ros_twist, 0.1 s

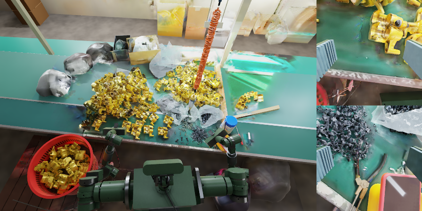R 392 -392 103, 55 1 -83, 50 -80 32, 86. L 471 317 121, 57 0 -82, -6 -100 -3, 80. Camera -106 17 1305, 55 -1 -84, -5 -100 -1

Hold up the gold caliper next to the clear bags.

right_twist: {linear: {x: 0.004, y: -0.001, z: 0.001}, angular: {x: 0.00, y: 0.00, z: 0.00}}
right_gripper: {position: 0.086}
left_twist: {linear: {x: 0.003, y: -0.225, z: 0.003}, angular: {x: 0.12, y: 0.02, z: -0.19}}
left_gripper: {position: 0.075}
